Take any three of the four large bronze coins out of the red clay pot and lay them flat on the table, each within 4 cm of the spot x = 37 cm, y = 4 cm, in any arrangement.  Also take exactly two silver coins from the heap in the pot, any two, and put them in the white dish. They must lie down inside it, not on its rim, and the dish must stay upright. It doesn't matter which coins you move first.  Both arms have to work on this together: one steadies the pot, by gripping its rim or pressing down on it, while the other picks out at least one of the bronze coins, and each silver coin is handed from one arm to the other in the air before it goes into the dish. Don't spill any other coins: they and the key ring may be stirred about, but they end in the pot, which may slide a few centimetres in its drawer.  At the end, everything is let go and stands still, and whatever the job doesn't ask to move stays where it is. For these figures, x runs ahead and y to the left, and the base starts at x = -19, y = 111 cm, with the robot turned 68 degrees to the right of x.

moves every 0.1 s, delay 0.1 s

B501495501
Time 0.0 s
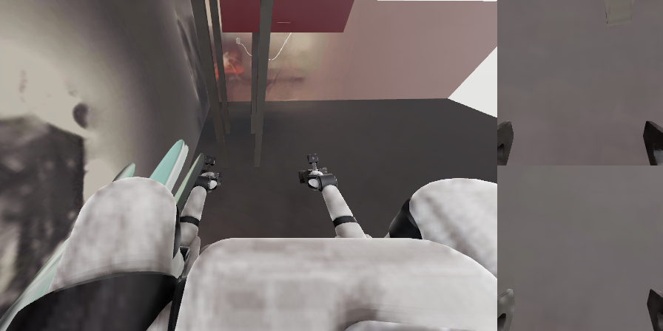C546 R585655386514565575598480499089e573605268 L446658386488566574598521497089e455604269

L496501499 B502490500
L496501499 B503485500
L496501499 B503482500
L496501499 B503481500
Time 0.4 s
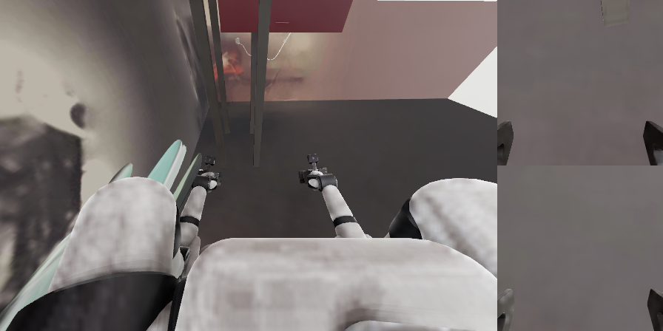C545 R584653382513565575598480501089e573602264 L444655380487566574598521498089e454601263

L498501499 B503481500
B504481500
B504481500
B504480500
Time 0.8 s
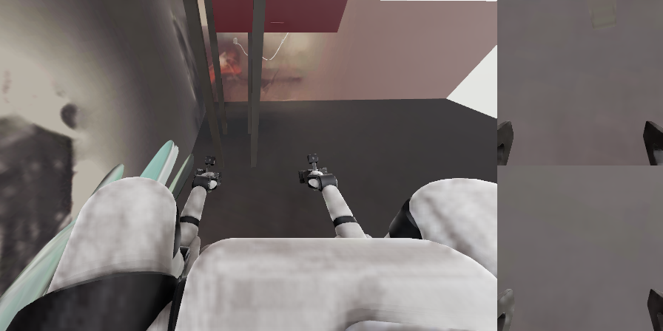C545 R588655387513565575598480500089e577605269 L449658385488566574598521498089e458604268

B504480500
B504480500
B504480500
B503481500
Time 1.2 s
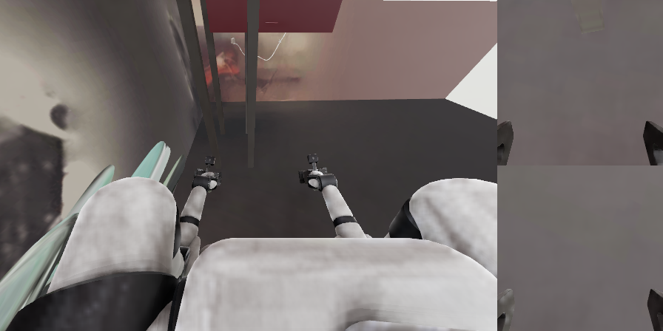C546 R587653385514565575598480499089e575603267 L448656384488566574598521497089e456602267

B503481500
B503481500
B504481500
B504480500
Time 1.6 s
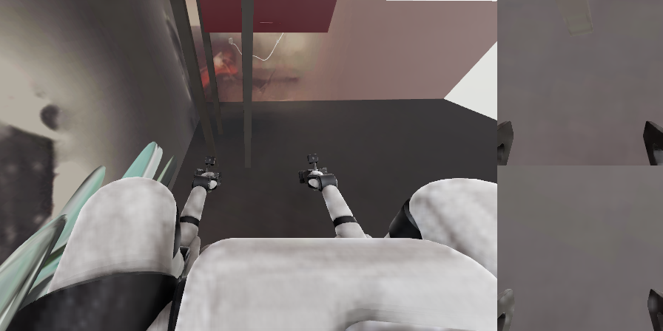C546 R587656385514565575598480500089e575605267 L447659384488566574598521497089e456605267

B504480500
B504480500
B504480500
B504481500
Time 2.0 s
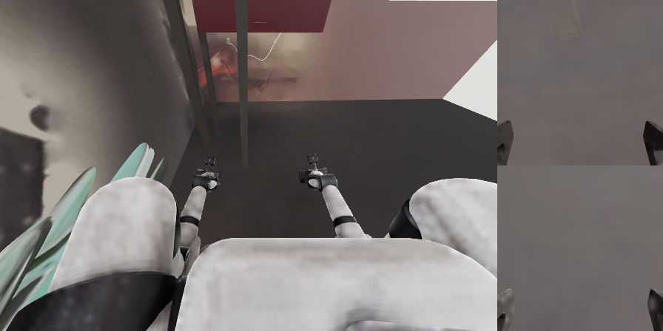C545 R586654387514565575598480500089e574604269 L446657386488566574598521497089e455603269

B503481500
B503481500
B503481500
B504480500
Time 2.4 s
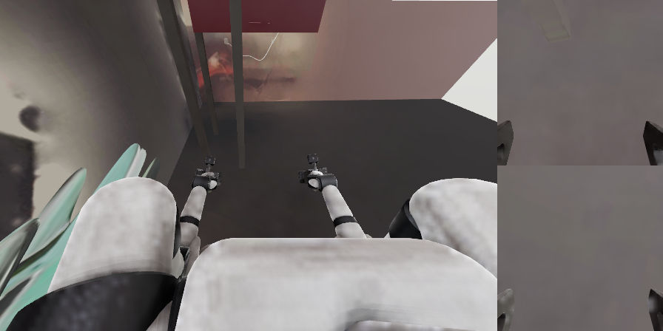C546 R588655386513565575598480500089e577604268 L449658384488566574598521498089e458604268

B504480500
B504480500
B504480500
B504481500
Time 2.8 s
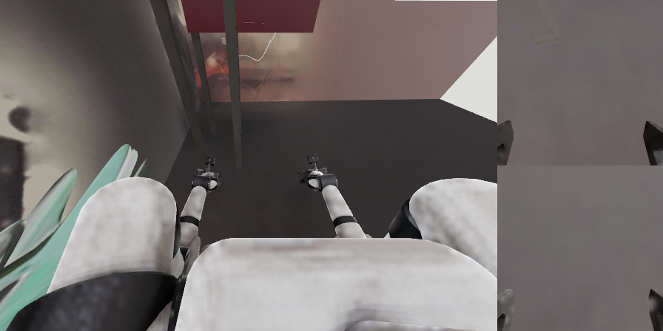C546 R585657382514565575598480499089e572607265 L446660383488566574598521496089e454606266

B503481500
B503481500
B503481500
B504480500
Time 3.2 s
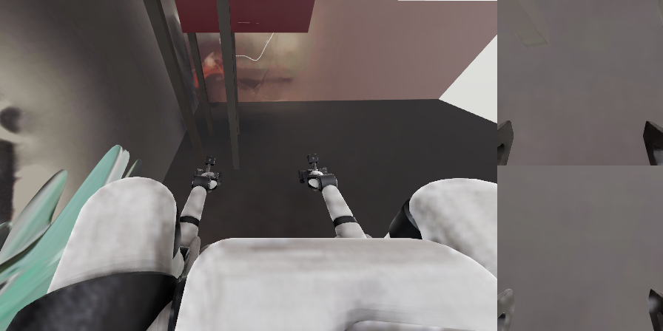C546 R585654385514565575598480499089e572604268 L445657386488566574598521496089e453603269

B504480500
B504480500
B504480500
B504481500
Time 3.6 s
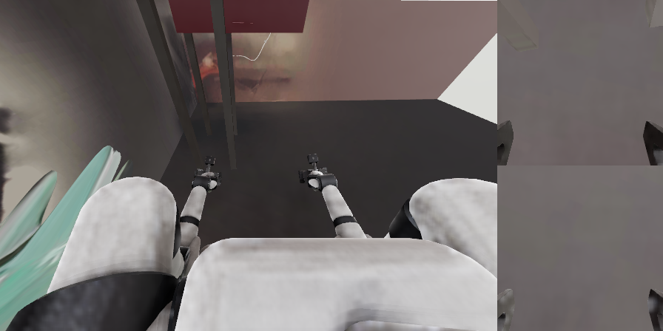C545 R587657386513565575598480500089e576606268 L448660384488566574598521498089e457606267

B504481500
B503481500
B503481500
B503480500
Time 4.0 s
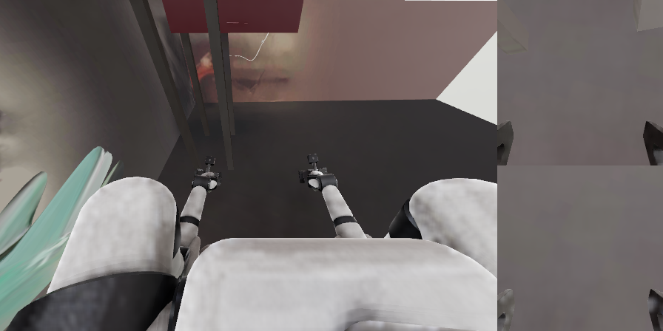C546 R589653381514565575598480499089e577603263 L450656381488566574598521497089e458602264

B504480500
B504480500
B504480500
B504481500
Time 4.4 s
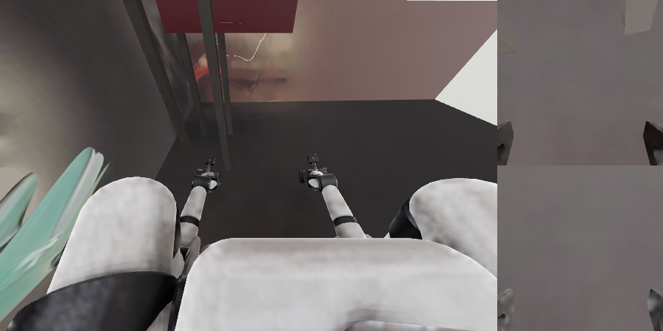C546 R587653378514565575598480499089e574602260 L447656379489566574598521496089e455602262

B504481500
B504481500
B503481500
B503480500
